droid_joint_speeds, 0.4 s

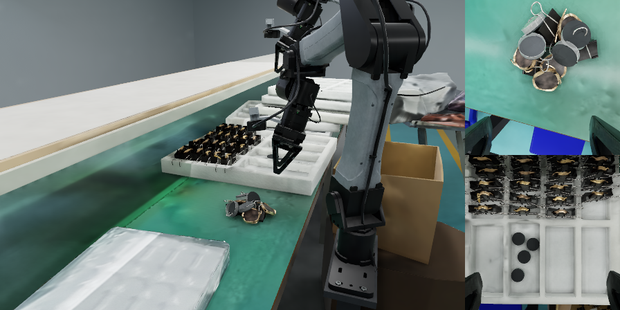R joints -14 77 98 -85 -5 -12, 269 -277 315, 45 -2 -89, -1 -100 1, 98. L joints -53 83 62 -70 -19 -65, 185 74 126, 25 21 -94, 21 -96 -16, 78. Camera 1 836 411, 34 -88 -32, -93 -36 -1

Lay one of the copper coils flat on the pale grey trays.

[0.00, 0.00, 0.00, 0.00, 0.00, 0.00, 0.00, 0.00, 0.01, -0.10, 0.12, 0.00, 0.00, 0.21]
